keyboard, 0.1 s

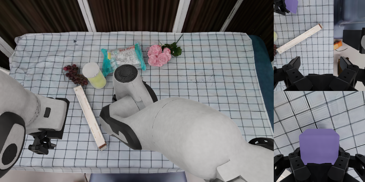R -48 809 265, -2 100 -1, 94 2 -34, 65. L -251 559 120, -1 100 0, -6 0 -100, 85. Camera 881, -2 92 40, 100 2 0

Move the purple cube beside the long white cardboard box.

R> x40
